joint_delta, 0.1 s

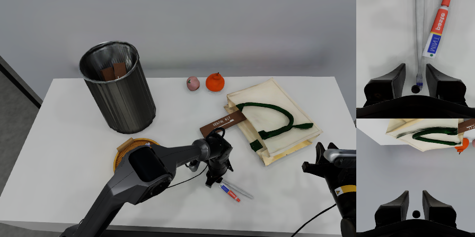R joints -12 55 -9 -9 -21 6, 277 -317 270, 95 -5 -31, 6 100 1, 22. L joints -52 141 -97 -3 50 -110, 278 -56 19, -4 -8 -100, -88 48 -1, 33. Camera -9 7 851, 54 10 -84, 7 -99 -8

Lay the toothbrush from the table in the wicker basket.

R500500500500500500501 L498499511498497501499
